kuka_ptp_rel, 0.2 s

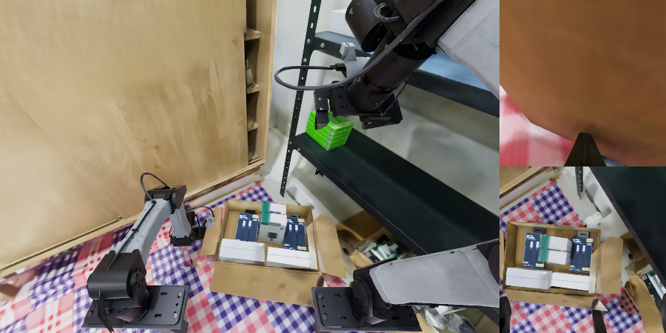R joints 17 76 98 -85 7 15, 265 -191 696, 46 1 -89, 1 -100 -1, 98. L joints 4 199 94 53 59 53, 370 129 43, 37 -84 -40, -93 -37 -9, 0. Camera -99 -5 931, 71 1 -70, 1 -100 -1

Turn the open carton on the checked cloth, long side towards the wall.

L: PTP_REL {A1 -1.59, A2 0.64, A3 0.08, A4 3.03, A5 -0.86, A6 -2.49}
